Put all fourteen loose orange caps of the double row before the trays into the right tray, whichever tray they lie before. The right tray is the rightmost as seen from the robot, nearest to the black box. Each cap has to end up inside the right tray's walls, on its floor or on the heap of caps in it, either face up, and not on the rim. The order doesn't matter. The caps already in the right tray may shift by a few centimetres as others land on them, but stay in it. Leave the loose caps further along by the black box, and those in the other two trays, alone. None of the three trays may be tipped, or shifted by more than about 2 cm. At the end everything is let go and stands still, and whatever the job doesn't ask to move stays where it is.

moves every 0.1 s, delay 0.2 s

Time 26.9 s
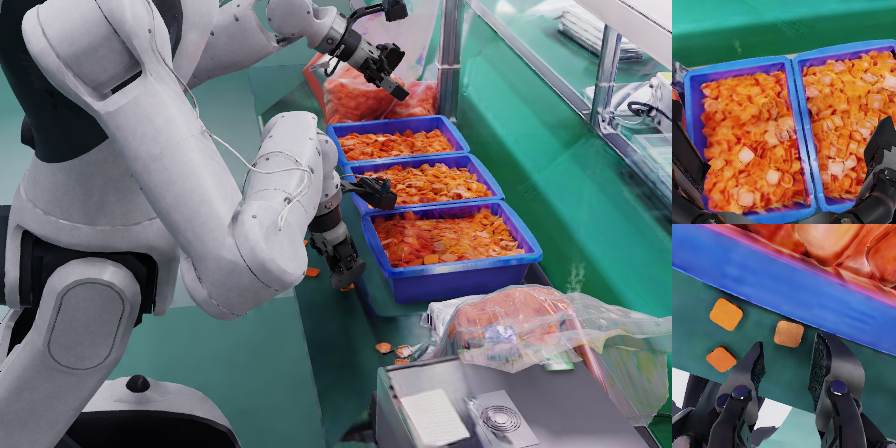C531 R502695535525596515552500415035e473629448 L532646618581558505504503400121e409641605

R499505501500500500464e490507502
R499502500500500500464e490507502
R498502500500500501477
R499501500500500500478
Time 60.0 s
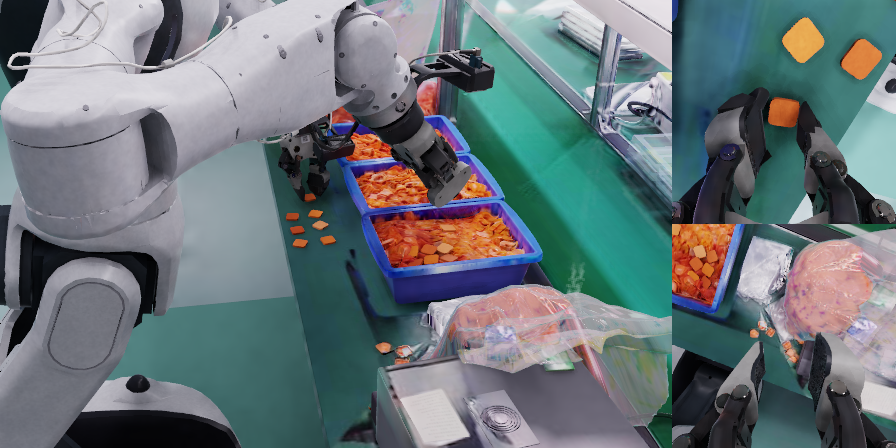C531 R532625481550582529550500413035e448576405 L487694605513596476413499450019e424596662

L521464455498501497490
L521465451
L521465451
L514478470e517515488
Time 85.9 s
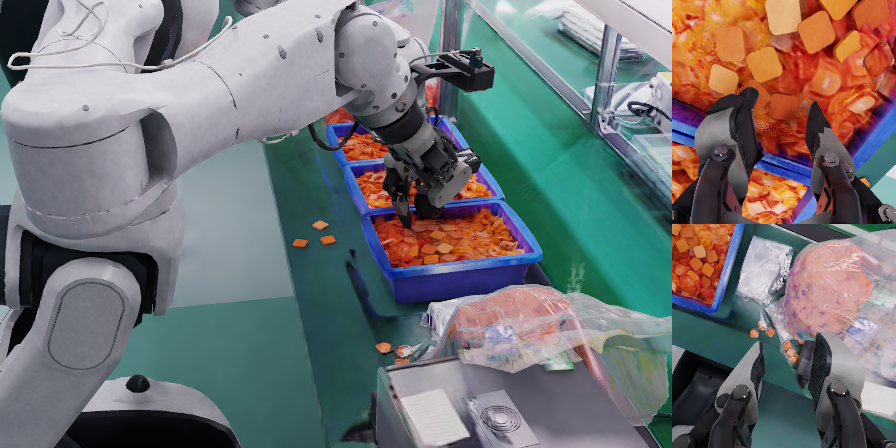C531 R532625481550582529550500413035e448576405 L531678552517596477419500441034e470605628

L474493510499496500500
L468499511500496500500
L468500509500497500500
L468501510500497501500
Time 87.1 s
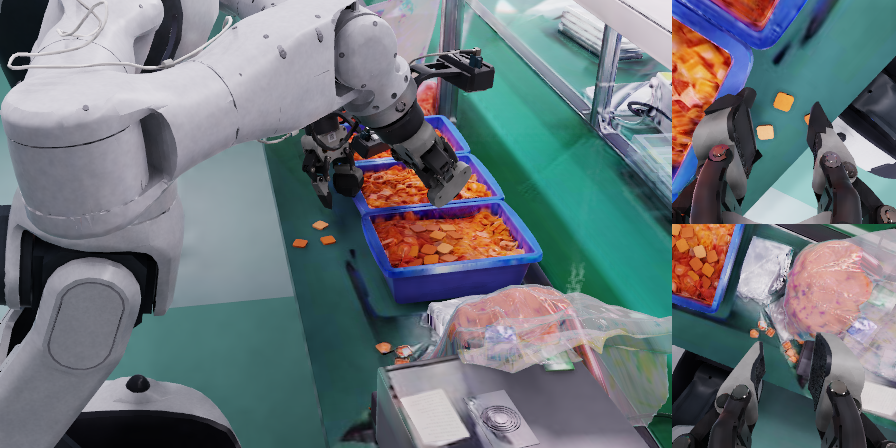C531 R532625481550582529550500413035e448576405 L500676565521596479429500430036e451605648

L490521523500496500500
L494514515
L495513513
L497514513500498500500
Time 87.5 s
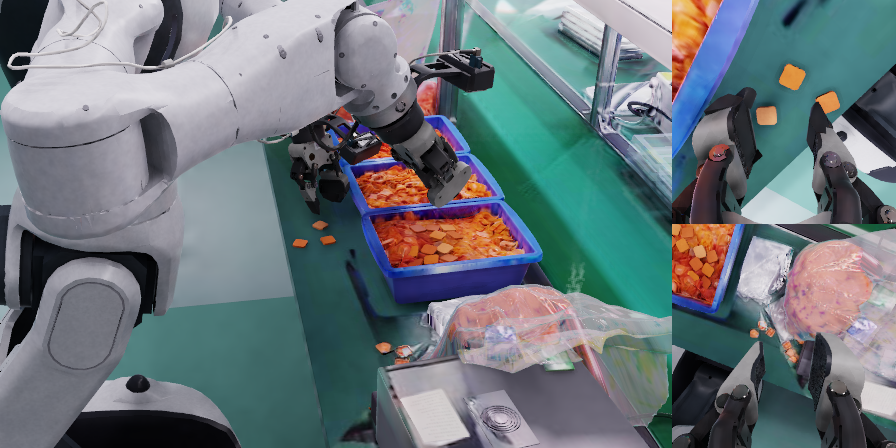C531 R532625481550582529550500413035e448576405 L494684575522596481433500425036e443604653

L496516516501497501500
L497509509
L499508506
L499509505
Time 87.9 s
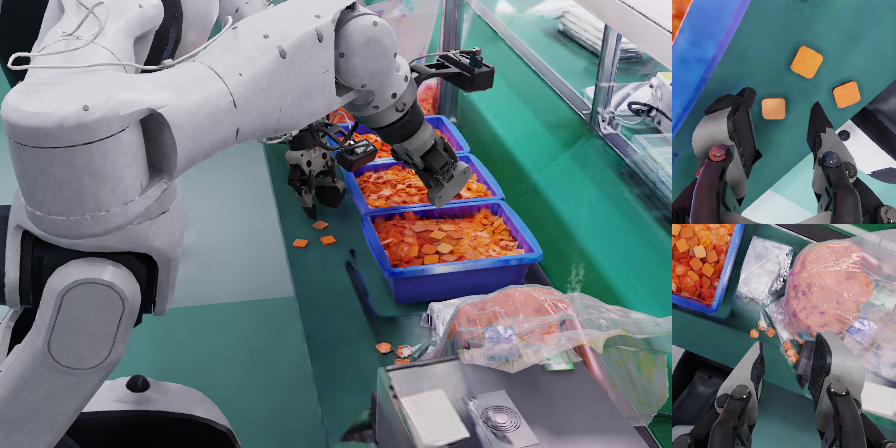C531 R532625481550582529550500413035e448576405 L493689579522596481435500424036e440603655

L498509505
L499508504
L499507504
L499507504
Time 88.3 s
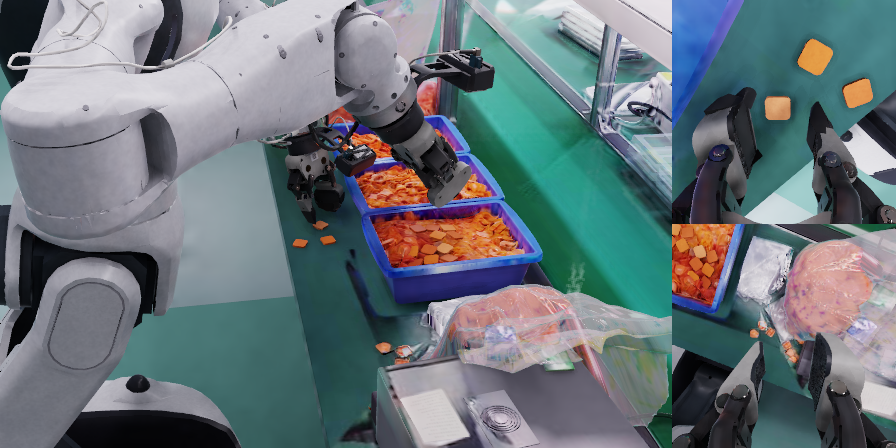C531 R532625481550582529550500413035e448576405 L493693581522596482435500424036e439604655

L499506504
L499506504
L499503503
L499501502
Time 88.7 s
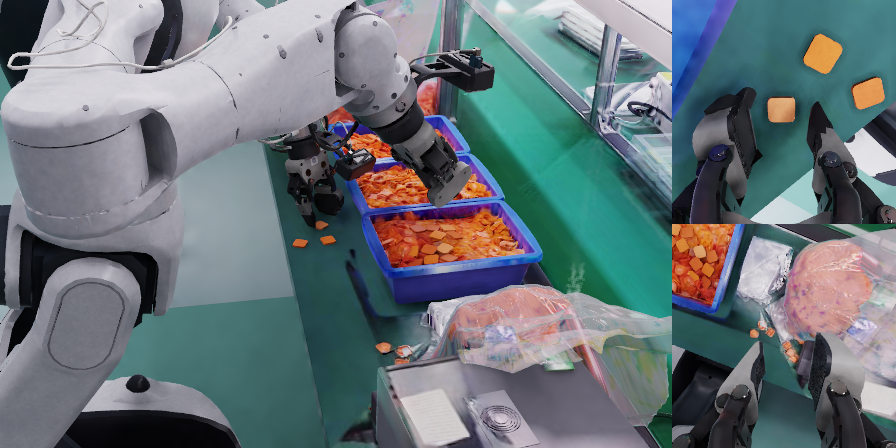C531 R532625481550582529550500413035e448576405 L493695582522596482435500424036e438604655

hold
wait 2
L500504500
L500508500
L500507500500500500463
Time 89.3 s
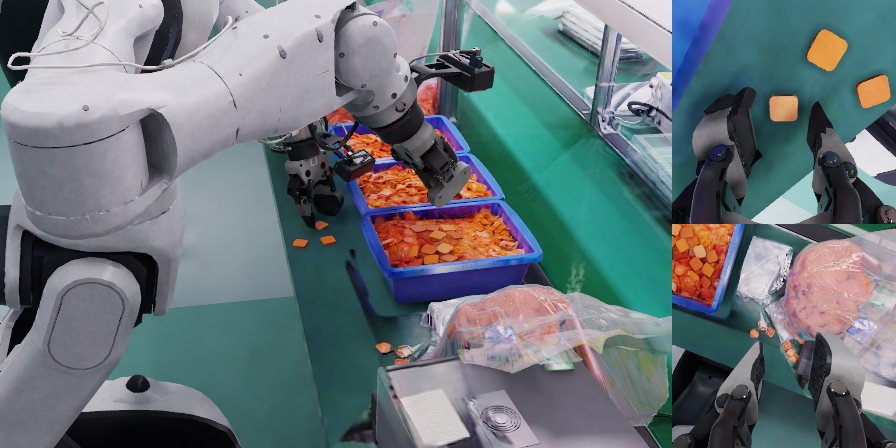C531 R532625481550582529550500413035e448576405 L492696583522596482435500424036e438604655

L500503499500500500463
L499501499500500501477
L498501498500500501481
L498494498500500500481
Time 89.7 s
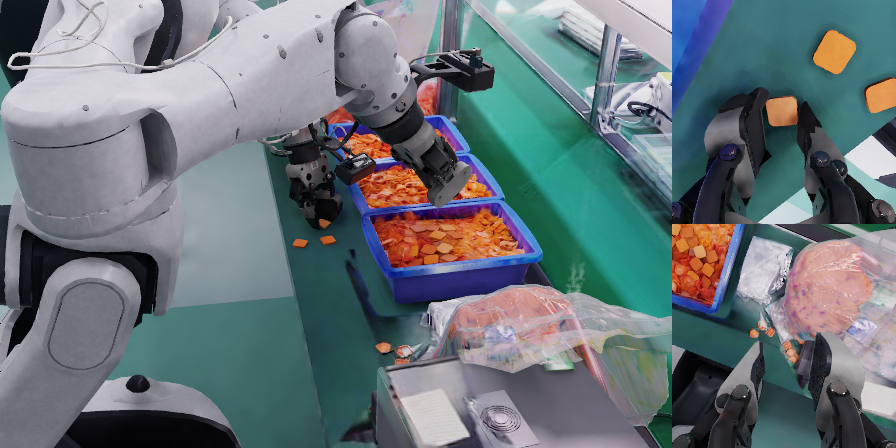C531 R532625481550582529550500413035e448576405 L493697583522596482435501424020e438605655

L497488498500500500481
L502474489
L508464479499500499490
L516460464498501498490
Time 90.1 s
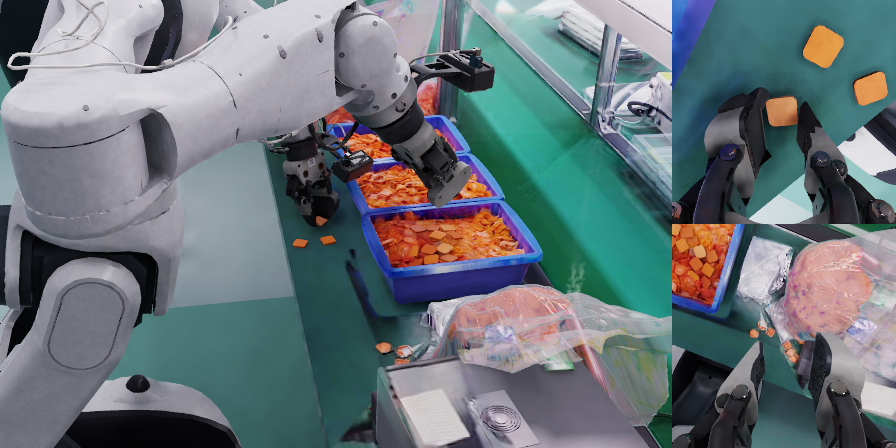C531 R532625481550582529550500413035e448576405 L491694582521596483435500424020e439604655

L519464457
L521464452
L521465452498500498490e534512471
L514479471e519508482
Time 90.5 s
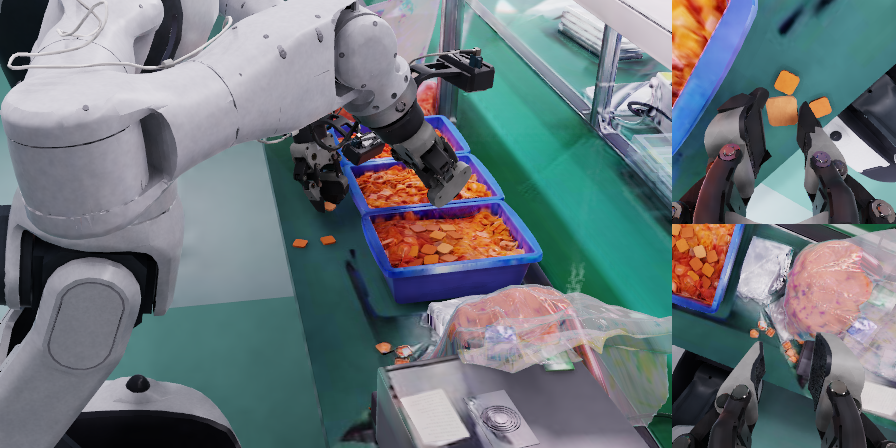C531 R532625481550582529550500413035e448576405 L496680569521596482435500424020e447605650

L506492490
L502499501
hold
hold
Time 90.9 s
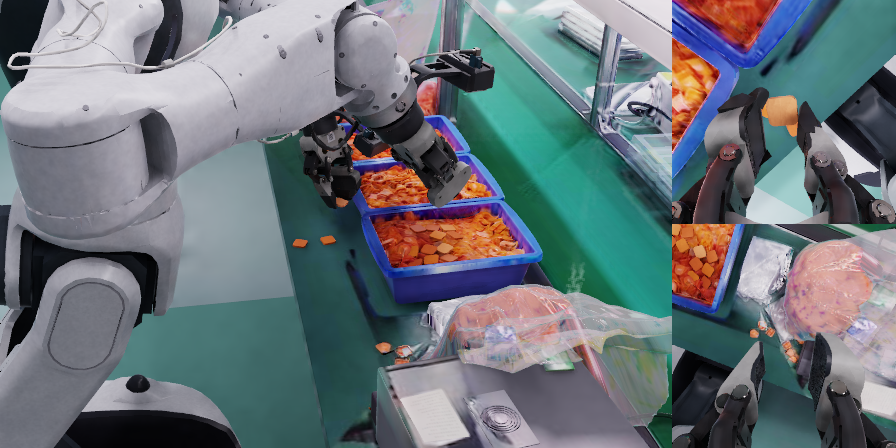C531 R532625481550582529550500413035e448576405 L500673559523595480435500424020e454608643

L512500495
L523500490500498500490
L529499487500497499490
L530499487500497500490
L530500487500497500490
L531500486e521495481
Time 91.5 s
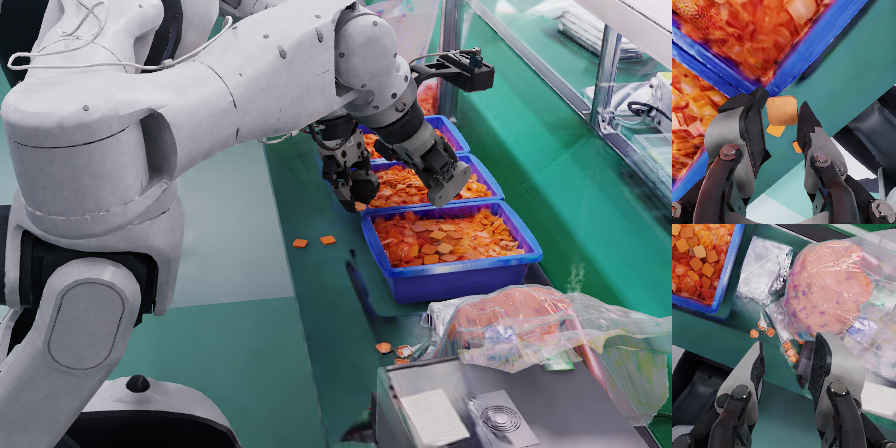C531 R532625481550582529550500413035e448576405 L509674556523596482438500422019e459609638

L529500486500498500490e521493481
L530501488500497500490
L529504487
L528506487500497500490
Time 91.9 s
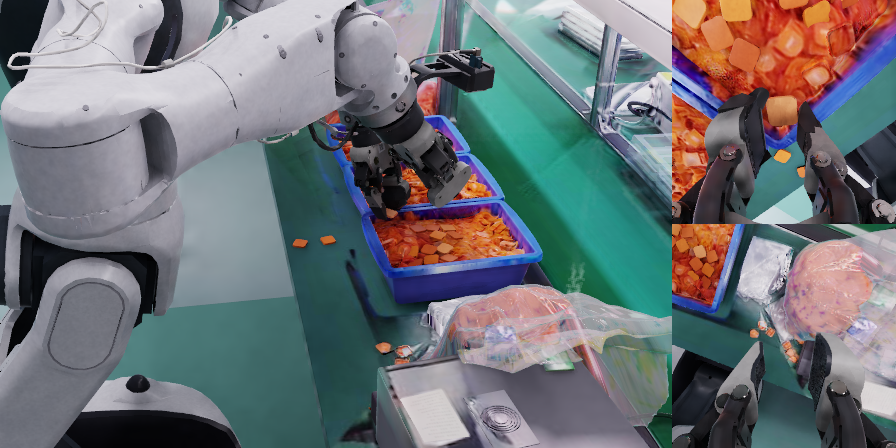C531 R532625481550582529550500413035e448576405 L521674551524596483441500419019e467608630

L524509489500497499490
L520512490500498499490
L511508495500498500518
L502503497500499501518
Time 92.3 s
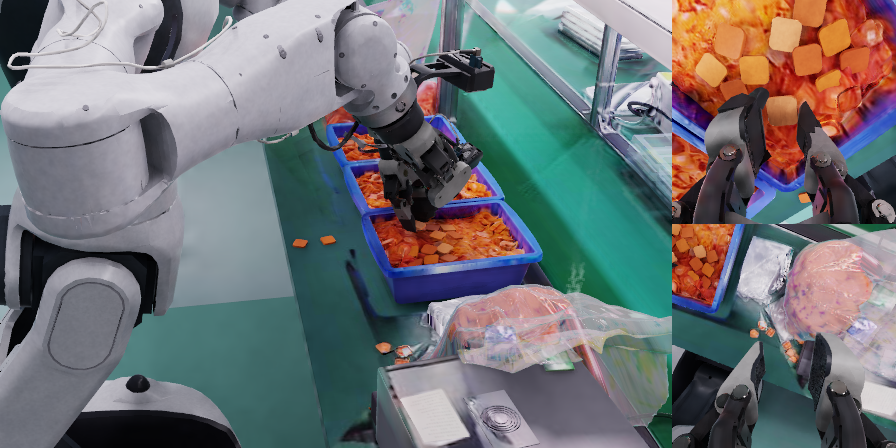C531 R532625481550582529550500413035e448576405 L532678546525595483444500417019e471609622

L492492501500499500514
L486483503500497500500
L478486506500496500500e496493517
L473492507500496500500e493494519
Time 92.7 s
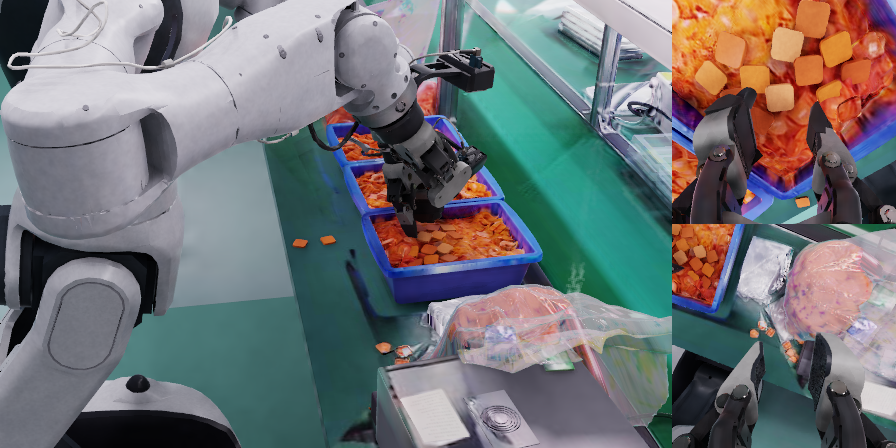C531 R532625481550582529550500413035e448576405 L531677546525596485446500416035e472609621

L468499508500497500500
L467501507500497500500
L466502508500497501500
L466502508500497501500
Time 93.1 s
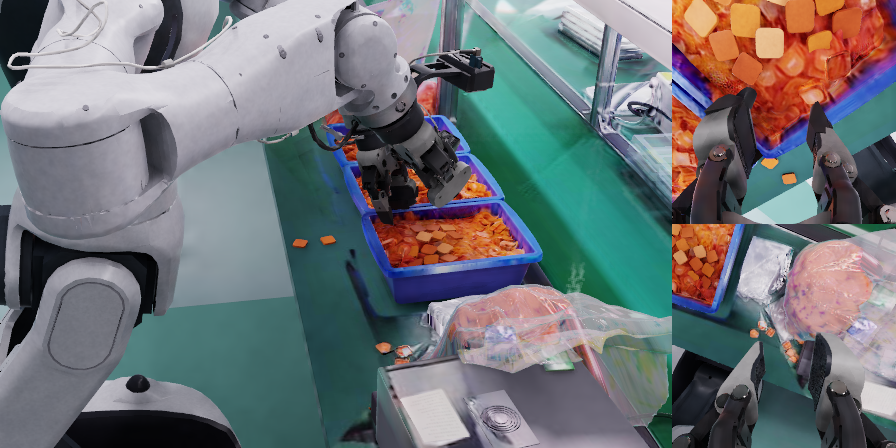C531 R532625481550582529550500413035e448576405 L521674549526595486452500412035e469607628

L467504509500497500500
L467506509500497501500
L468508510500497501500
L469510511500497500500
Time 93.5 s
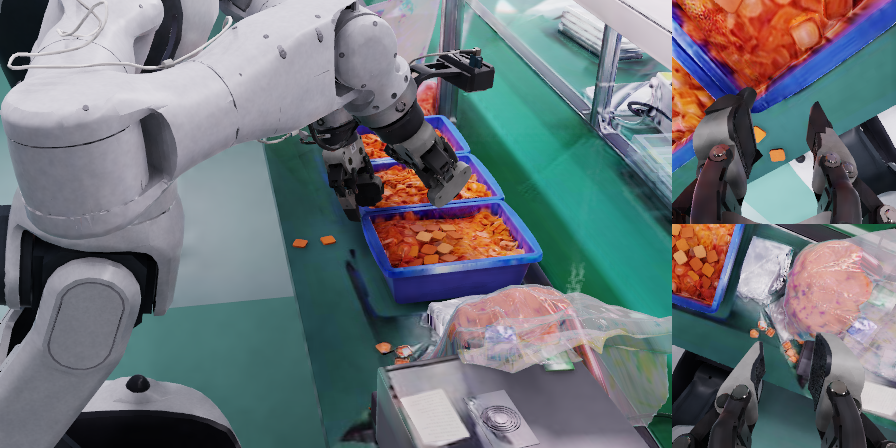C531 R532625481550582529550500413035e448576405 L508675553527596488457500410035e463609635

L470514513500496501500
L472517514500496501500
L476520515500496501500
L477522516500496501500e469515509
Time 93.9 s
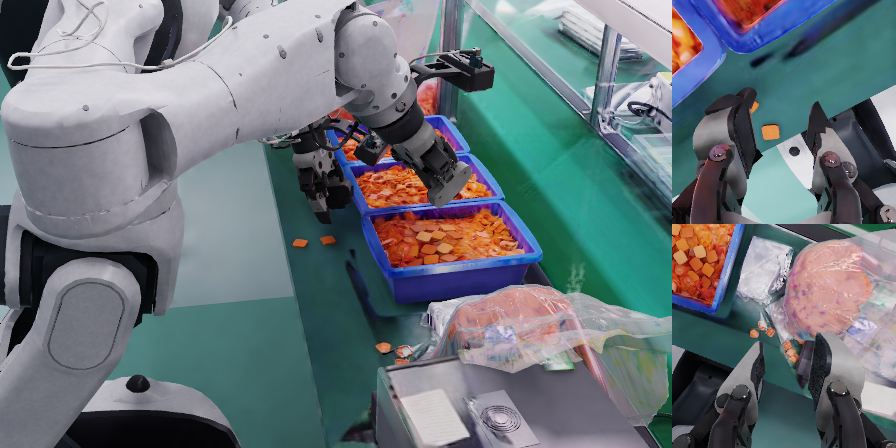C531 R532625481550582529550500413035e448576405 L496679558527596489463500407035e456611640

L486514510e476514504
L486513507500498502500
L490513508500498500500
L488514509500498501500e477511502
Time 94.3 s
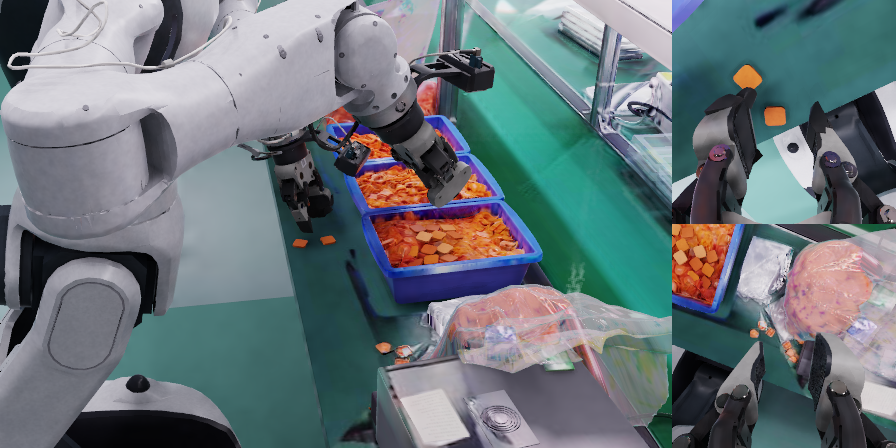C531 R532625481550582529550500413035e448576405 L489686563527596491467500406035e446615643

L491509505e480511499
L494509503
L496509504
L496509504
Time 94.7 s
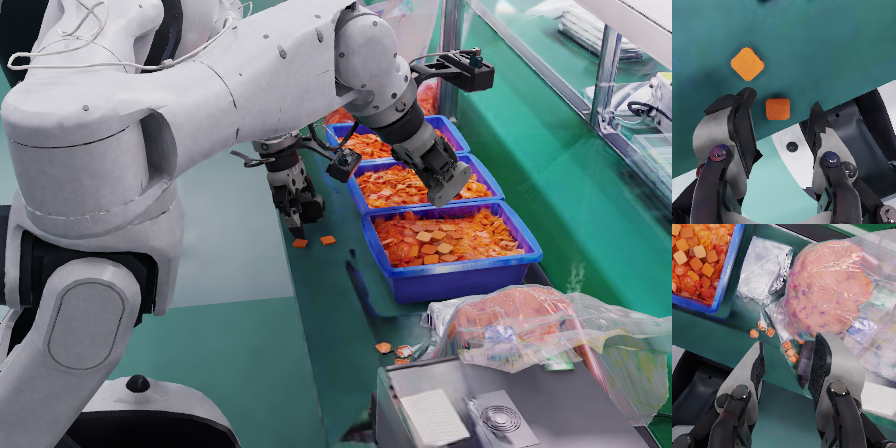C531 R532625481550582529550500413035e448576405 L486690565527596491469500405035e440618644

L496508503e485509497
L497507503e482510496
L495507502
L497506501
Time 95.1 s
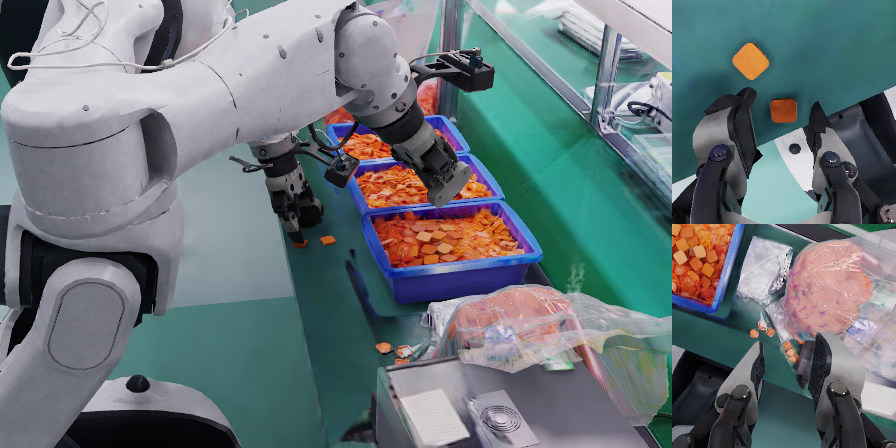C531 R532625481550582529550500413035e448576405 L485693567527596491468500405035e436620644

L498505501
L499503500e491505497
Le492505497
hold
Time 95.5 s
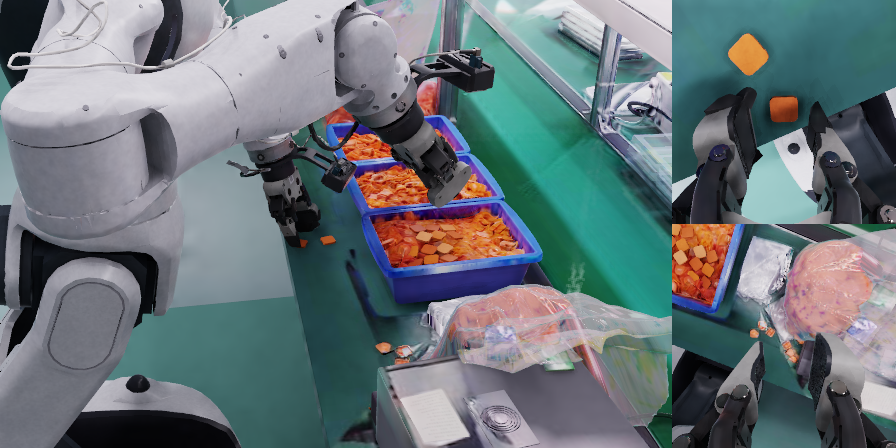C531 R532625481550582529550500413035e448576405 L484696568527596491469500405035e433621643

hold
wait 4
L500504500
L500508500
L500506500500499500464
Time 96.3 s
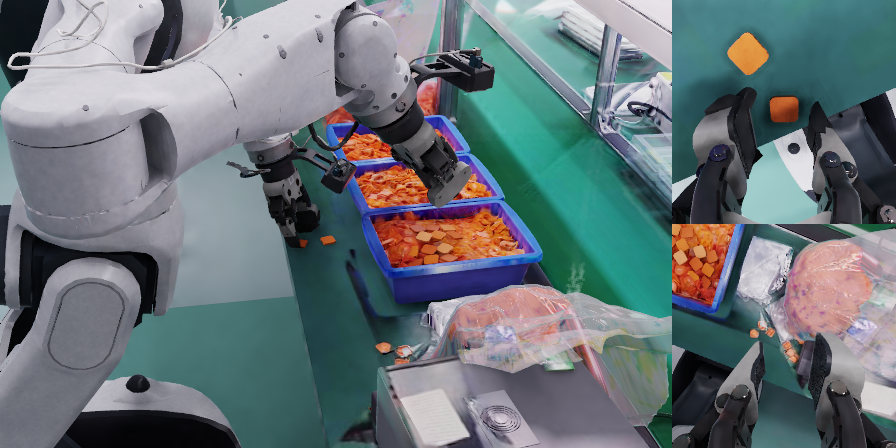C531 R532625481550582529550500413035e448576405 L484696568527596491469500405035e431622643

L499502500500499500464e491506495
L498502500500500500477e489507495
L498501500500500501480
L498495500500500501480
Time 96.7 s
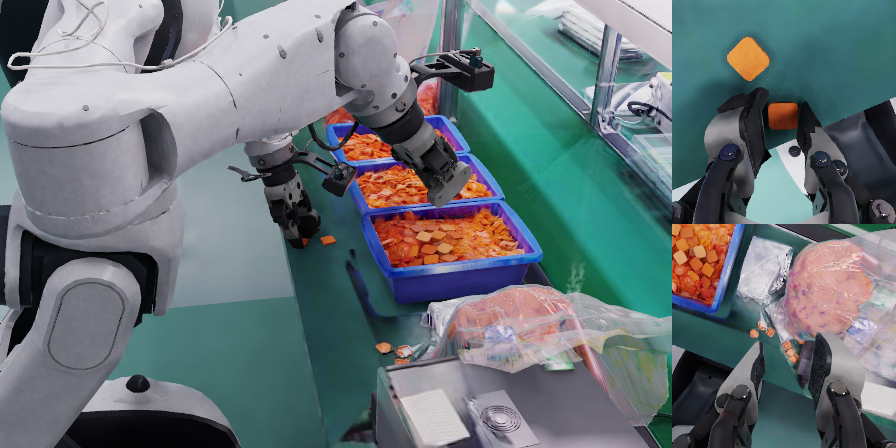C531 R532625481550582529550500413035e448576405 L485697568528596491469500405020e429624642

L498488500500500500481
L508474494500503499490
L517464488500506499490e516501495
L531461479499506497490e527504486
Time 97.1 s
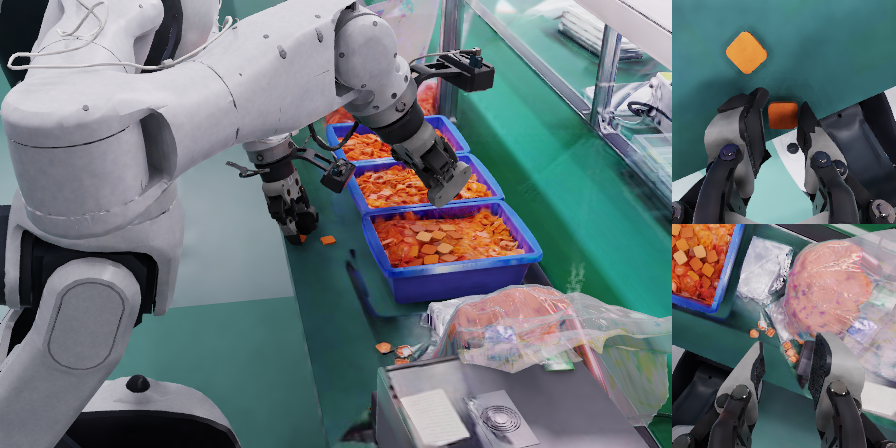C531 R532625481550582529550500413035e448576405 L484696567527596491469500405020e428624642

L537464474499505498490
L539465474500506498490
L539465474500505497490
L525479484499503498490
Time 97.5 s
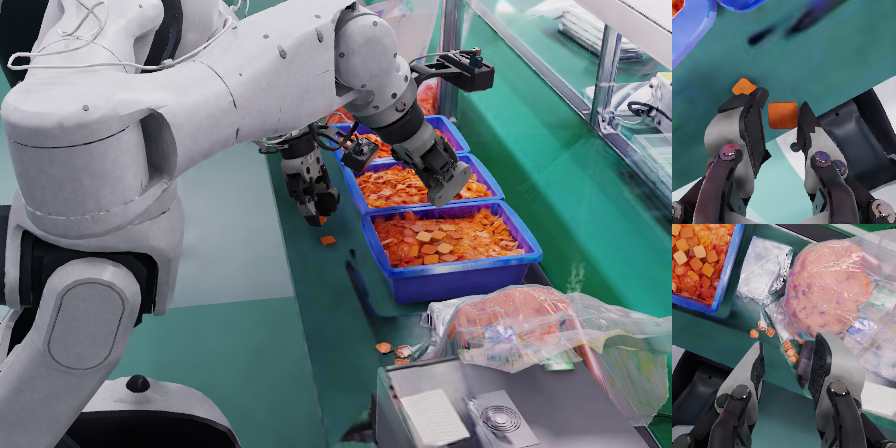C531 R532625481550582529550500413035e448576405 L494680559526596489460500408020e440624636

L510492495e512494499
L501500502e505495503
L502499503
hold
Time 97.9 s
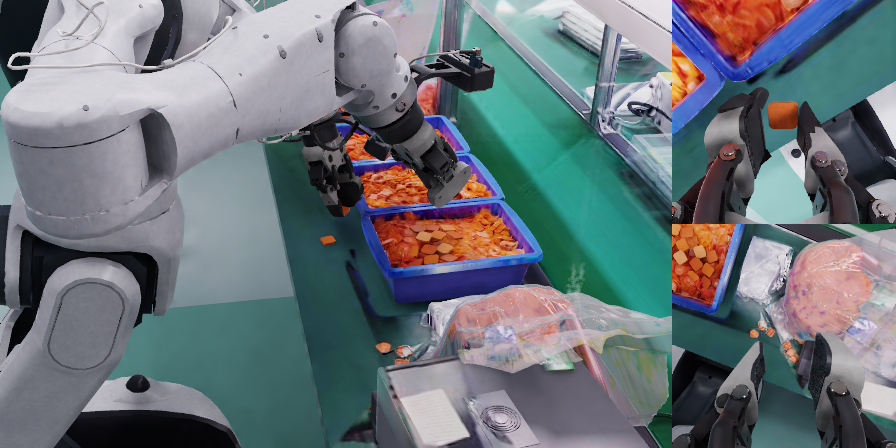C531 R532625481550582529550500413035e448576405 L502673553527595486457499410020e450623632

hold
hold
hold
L510501497500501500490
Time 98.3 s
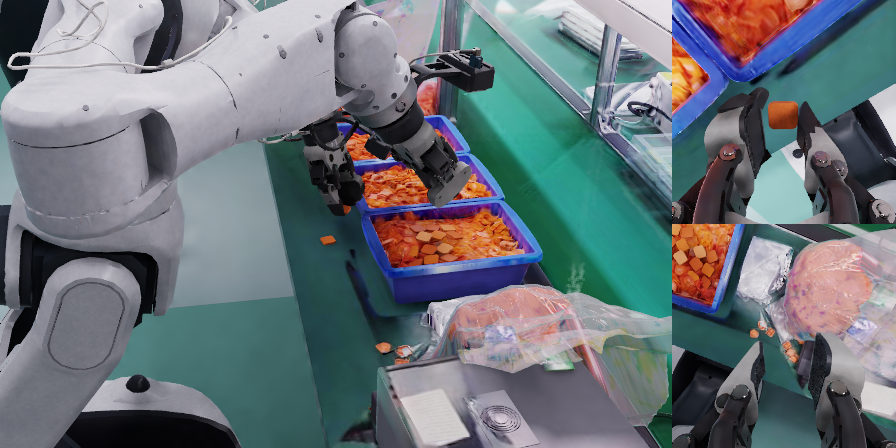C531 R532625481550582529550500413035e448576405 L502673553527595487457500410020e451622632

L520501492500503500490
L528500489500504499490
L529499489500504499490e525486492
L528500489499504499490e527483494
L530501491500504499490
